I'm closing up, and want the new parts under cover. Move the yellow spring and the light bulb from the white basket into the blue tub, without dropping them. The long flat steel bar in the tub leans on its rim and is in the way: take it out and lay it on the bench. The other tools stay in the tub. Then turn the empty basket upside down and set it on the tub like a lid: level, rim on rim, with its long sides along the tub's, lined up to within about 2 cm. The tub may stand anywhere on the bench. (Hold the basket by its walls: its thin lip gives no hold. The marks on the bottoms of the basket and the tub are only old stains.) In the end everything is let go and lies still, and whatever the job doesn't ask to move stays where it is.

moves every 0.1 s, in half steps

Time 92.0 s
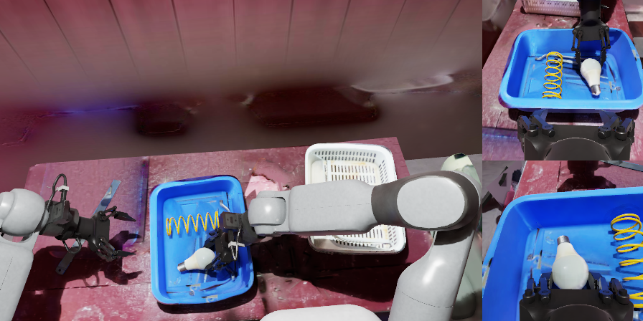C562 R468768315445583487488507599057e579645309 L427742323562578507512500401088e370690229

hold
hold
hold
hold
R498498498500500500519
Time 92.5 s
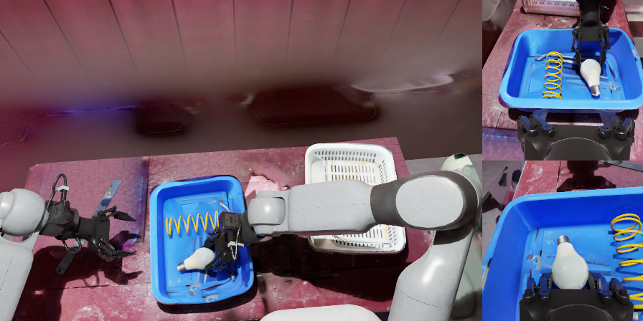C562 R468768315445583487488507599057e579645309 L427742323562578507512500401088e370690229

R498498500500500500519
R500498500500500500517
R500500500500502500506
hold
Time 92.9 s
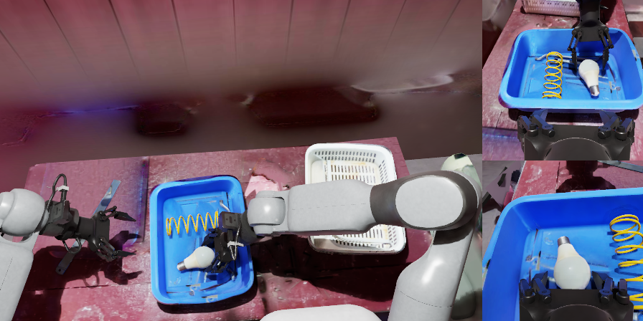C562 R467768316445582488488507599074e579645309 L427742323562578507512500401088e370690229

hold
hold
R510474497 L516498502
R520450501 L534498505500502498500
